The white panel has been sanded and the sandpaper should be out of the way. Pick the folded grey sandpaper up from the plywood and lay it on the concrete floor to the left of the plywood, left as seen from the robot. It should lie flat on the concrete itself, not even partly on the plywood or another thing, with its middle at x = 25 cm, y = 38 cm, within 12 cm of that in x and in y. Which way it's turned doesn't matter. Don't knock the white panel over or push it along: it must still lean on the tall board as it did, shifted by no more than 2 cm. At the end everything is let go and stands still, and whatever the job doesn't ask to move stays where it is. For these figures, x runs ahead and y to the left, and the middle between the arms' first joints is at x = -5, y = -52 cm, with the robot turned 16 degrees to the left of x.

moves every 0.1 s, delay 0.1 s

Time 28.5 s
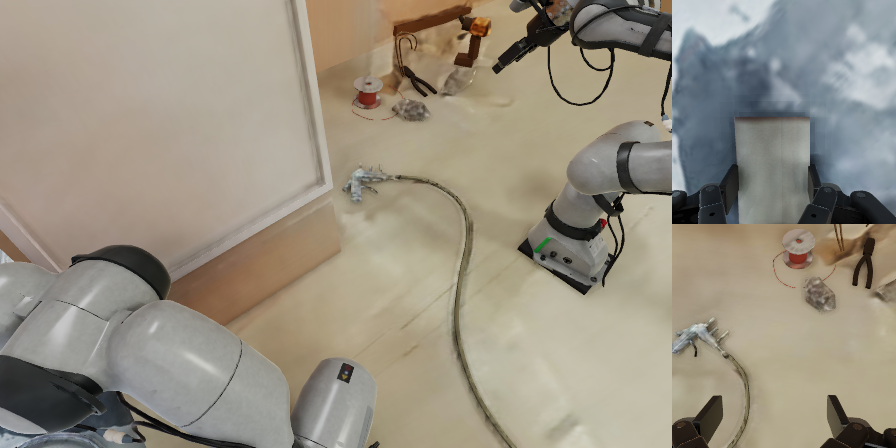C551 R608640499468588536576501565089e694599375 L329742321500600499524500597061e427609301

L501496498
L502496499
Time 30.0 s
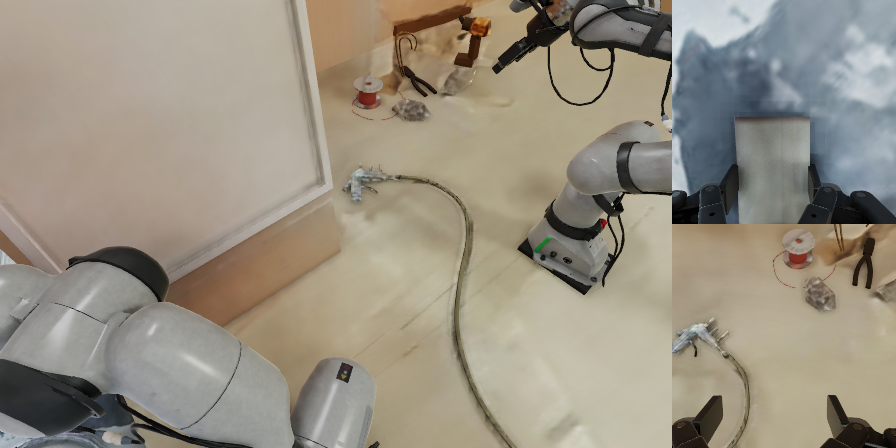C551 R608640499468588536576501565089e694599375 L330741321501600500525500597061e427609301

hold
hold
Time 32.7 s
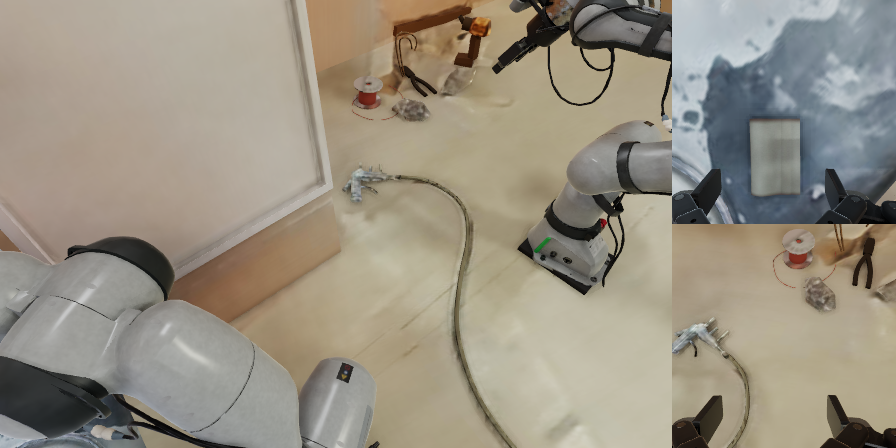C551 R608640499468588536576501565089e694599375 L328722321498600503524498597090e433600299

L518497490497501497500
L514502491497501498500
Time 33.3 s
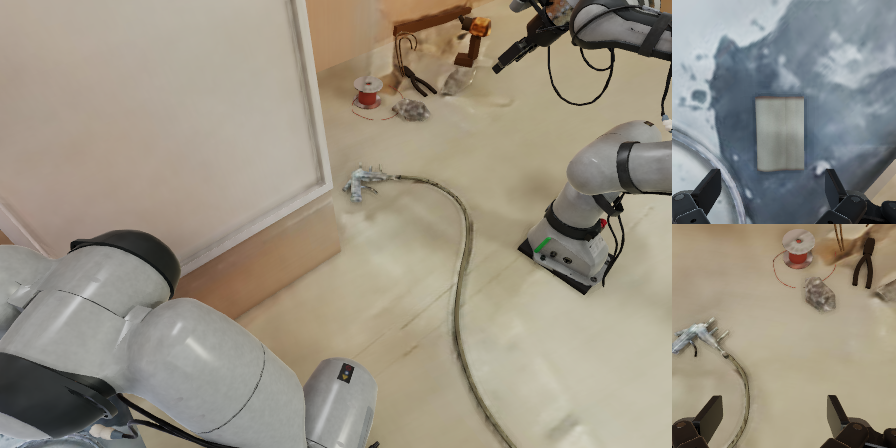C551 R608640499468588536576501565089e694599375 L333722319500600500525500597090e435597298

L499497500
hold
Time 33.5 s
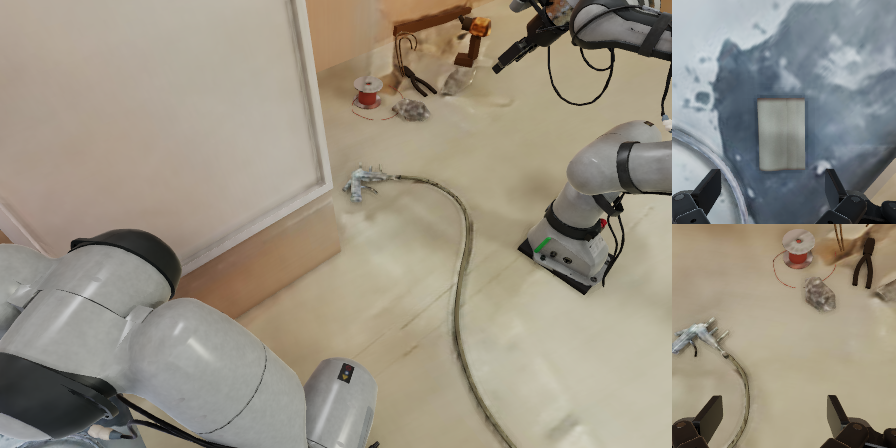C551 R608640499468588536576501565089e694599375 L332721318500600500525500597090e435597298

hold
L500502500
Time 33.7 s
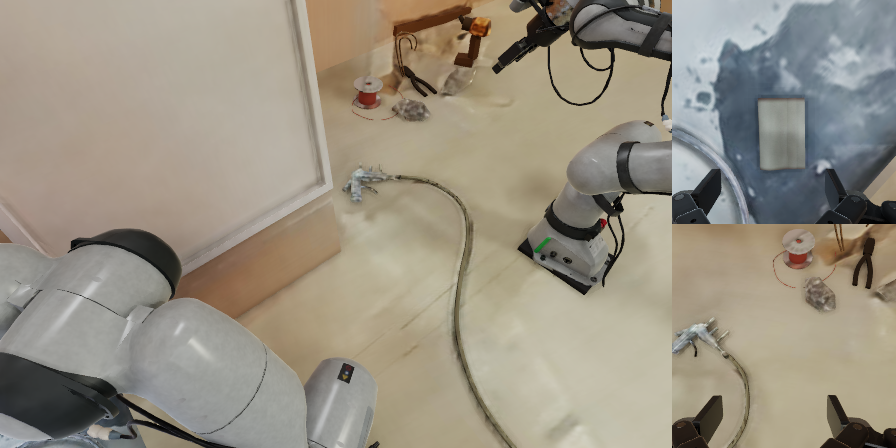C551 R608640499468588536576501565089e694599375 L333721318500600500525500597090e436597298

L499502501
L499501501
L499501501
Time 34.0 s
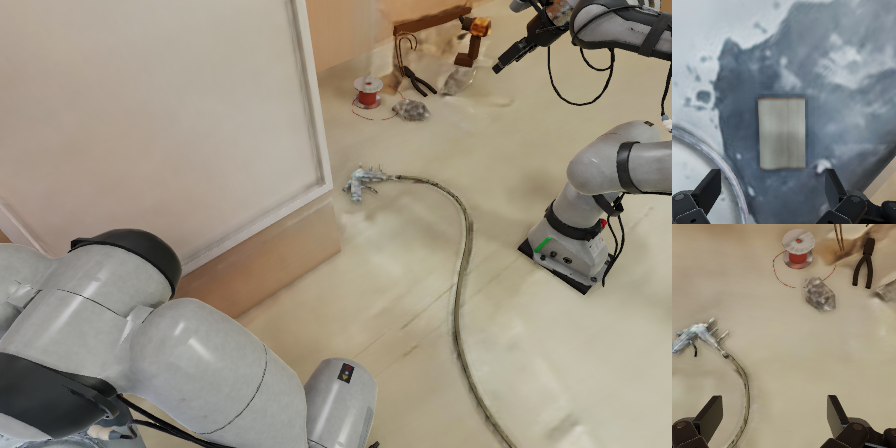C551 R608640499468588536576501565089e694599375 L333721318500600500525500597090e436597298

L498501501
L498501500
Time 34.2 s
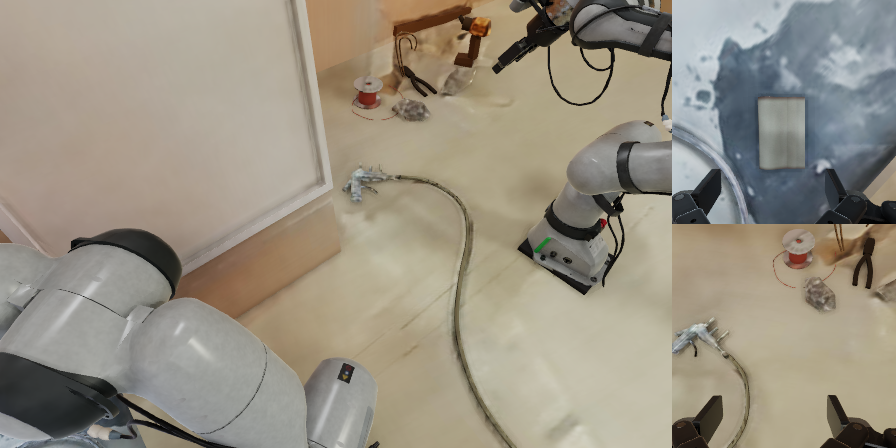C551 R608640499468588536576501565089e694599375 L333721319500600500525500597090e436597298

L498501500
L498501500
L498501500
L498501500
L498501500
L498501500
L498501500
L498501500
L498501500
L498501500
L498501500
L498501500
L498501500
L498501500
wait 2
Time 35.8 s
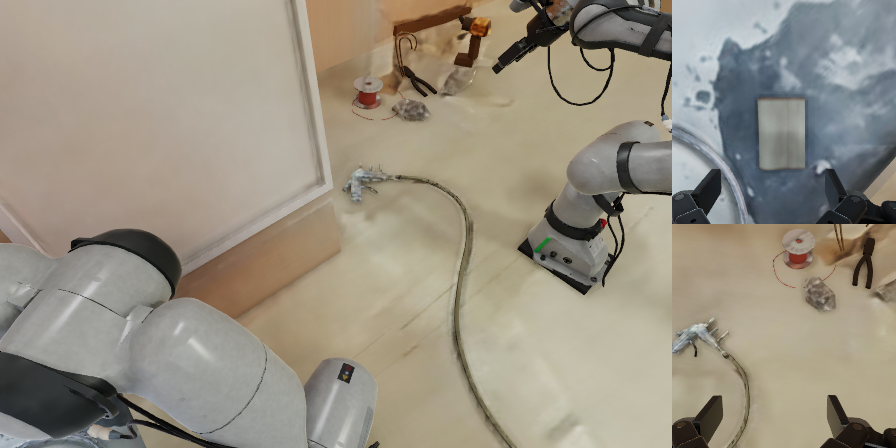C551 R608640499468588536576501565089e694599375 L332721319500600499525501597090e435597298

hold
hold
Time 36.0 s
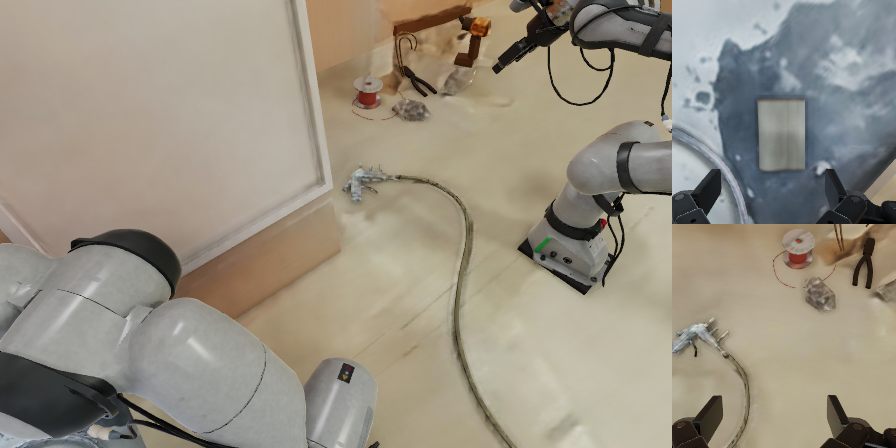C551 R608640499468588536576501565089e694599375 L332721319500600499525501597090e435597298

done
